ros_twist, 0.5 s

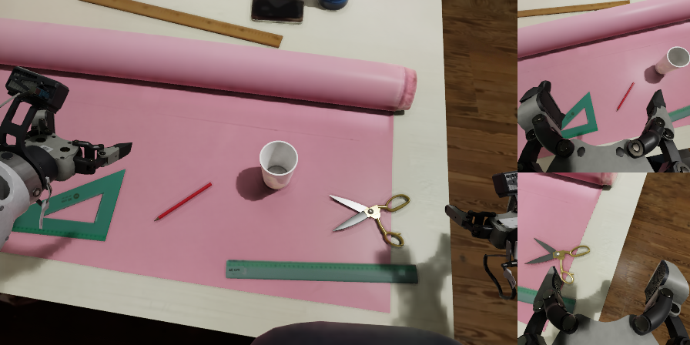R 456 -342 162, 77 22 -60, 27 -96 -2, 121. L 458 345 314, 79 -21 -57, -27 -96 -2, 121. Camera 181 52 855, 39 4 -92, 9 -100 0

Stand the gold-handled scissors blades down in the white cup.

right_twist: {linear: {x: -0.011, y: 0.074, z: -0.048}, angular: {x: -0.12, y: 0.42, z: -0.01}}
right_gripper: {position: 0.121}
left_twist: {linear: {x: 0.000, y: 0.000, z: 0.000}, angular: {x: 0.00, y: 0.00, z: 0.00}}
left_gripper: {position: 0.121}
